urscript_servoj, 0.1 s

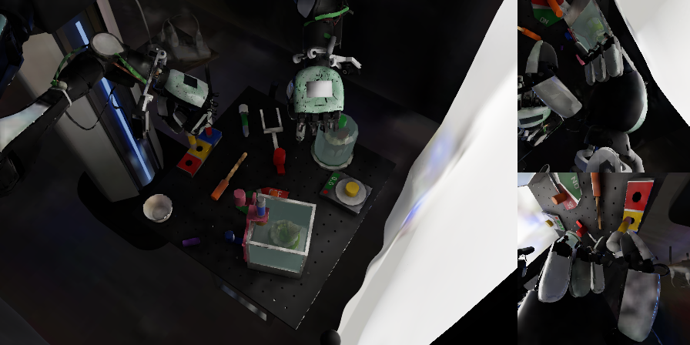R joints -8 -71 15 -71 -72 1, 278 -33 136, -13 22 -97, -87 -49 0, 23, tips 42 97 67, 44 47 73, 24 75 5, 38 75 -8, 53 71 -22. L joints -7 -70 81 148 -39 -79, 497 79 193, -37 -32 -87, 66 -75 0, 37, tips 21 -104 76, 22 -42 78, 16 -73 12, 32 -74 0, 49 -73 -10. Camera 724 -396 902, -28 41 -87, 82 57 0
servoj([-0.1393, -1.2361, 0.2602, -1.2432, -1.2577, 0.0194]) # right
rq_move(194) # right
set_thumb([0.042, 0.097, 0.067]) # right
set_index([0.044, 0.047, 0.073]) # right
set_middle([0.024, 0.075, 0.005]) # right
set_ring([0.038, 0.075, -0.008]) # right
set_little([0.053, 0.071, -0.022]) # right
servoj([-0.1299, -1.2135, 1.4209, 2.5828, -0.6773, -1.3818]) # left
rq_move(156) # left
set_thumb([0.021, -0.104, 0.076]) # left
set_index([0.022, -0.042, 0.078]) # left
set_middle([0.016, -0.073, 0.012]) # left
set_ring([0.032, -0.074, 0.000]) # left
set_little([0.049, -0.073, -0.010]) # left

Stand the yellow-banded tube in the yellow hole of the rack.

servoj([-0.1631, -1.3109, 0.2847, -1.2687, -1.3055, 0.0444]) # right
rq_move(255) # right
rq_move(139) # left
set_thumb([0.021, -0.103, 0.076]) # left
